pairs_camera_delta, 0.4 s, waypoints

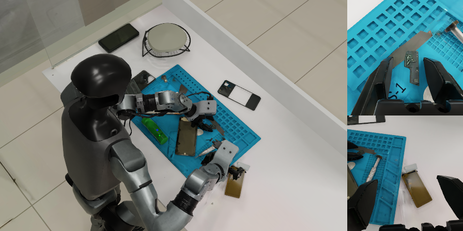R 166 141 1257, 46 -16 87, 79 52 -32, 79. L 133 33 1482, 69 46 56, -14 84 -52, 40. Camera 1284, 0 -53 -85

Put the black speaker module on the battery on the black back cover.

R: position x=+1 y=+0 z=+0 rotation rx=-0.1 ry=+0.0 rz=+0.0 grip=+1 | L: position x=-2 y=+0 z=+2 rotation rx=-1.0 ry=-1.4 rz=+0.0 grip=-4
